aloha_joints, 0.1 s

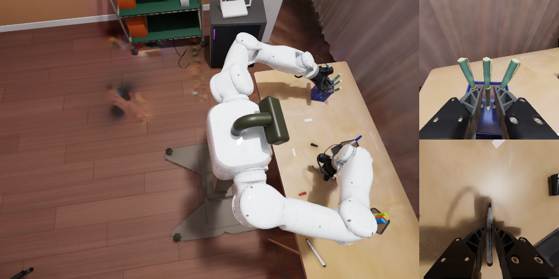R joints -8 -69 -22 -70 1 0 65, 468 -80 20, -1 0 -100, 64 77 0, 10. L joints 50 -29 -33 -74 -67 14 -7, 601 360 104, 81 -23 -54, -27 -96 0, 20. Camera -130 -199 1060, 4 33 -94, 99 -13 0
[0.874, -0.506, -0.575, -1.288, -1.175, 0.241, -0.126, 0.23, -0.140, -1.209, -0.383, -1.224, 0.023, 0.005, 1.126, 0.12]

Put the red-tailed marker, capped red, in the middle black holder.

[0.915, -0.414, -0.589, -1.396, -1.217, 0.238, -0.103, 0.26, -0.105, -1.142, -0.341, -1.223, 0.104, -0.040, 1.178, 0.00]
